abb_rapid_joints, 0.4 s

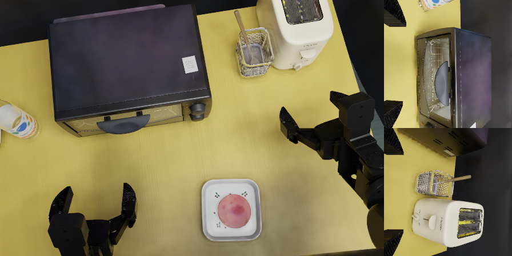R joints 34 -12 -3 -138 -10 44 1, 369 -233 190, 80 10 -60, 13 -99 0, 105. L joints 57 10 4 -143 8 26 -1, 272 229 203, 81 -11 -57, -13 -99 1, 105. Camera 162 57 977, 24 -5 -97, -19 -98 0
T_ROB_R: MoveAbsJ [34.3,-11.5,-2.8,-137.6,-10.4,44.4,0.9], vmax, fine, tool0;
T_ROB_R: g_MoveTo 105.2;
T_ROB_L: MoveAbsJ [57.1,10.5,4.0,-143.5,7.9,26.1,-1.5], vmax, fine, tool0;
T_ROB_L: g_MoveTo 105.2;

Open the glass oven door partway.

T_ROB_R: MoveAbsJ [38.6,-15.7,0.2,-137.1,-7.4,39.5,2.7], vmax, fine, tool0;
T_ROB_R: g_MoveTo 59.8;
T_ROB_L: MoveAbsJ [54.3,8.0,3.3,-144.6,15.0,30.7,3.7], vmax, fine, tool0;
T_ROB_L: g_MoveTo 60.7;
